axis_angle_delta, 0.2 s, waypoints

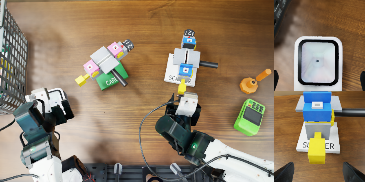R 252 -120 120, 90 -14 -41, -16 -99 1, 62. L 227 342 127, 68 21 -70, 30 -96 0, 102. Camera 30 32 906, 30 1 -95, 0 -100 -1

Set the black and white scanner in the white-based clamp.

right position: 1.3 0.1 -0.7; rotation: 0.88 0.29 0.37 0.3; gripper: 6.3
left position: 0.8 0.4 -1.3; rotation: 0.04 0.35 -0.94 0.6; gripper: 10.2
